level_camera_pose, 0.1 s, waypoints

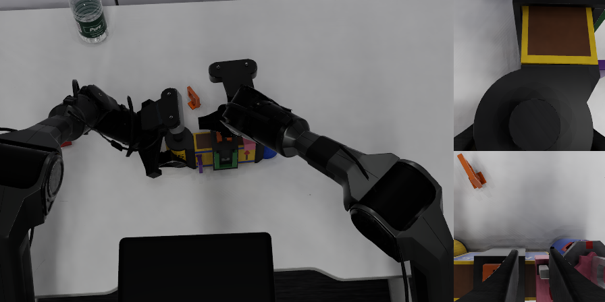R 23 1036 577, -5 89 45, 99 -1 12, 23. L -89 1116 560, 61 79 7, 11 1 -99, 49. Camera 1144, 0 89 45, 100 0 0
R506759394495589545599499512023 L478779390561579507511501401049

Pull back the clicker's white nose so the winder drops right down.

R507759394495589545599500511024 L478779390560579507512500401037
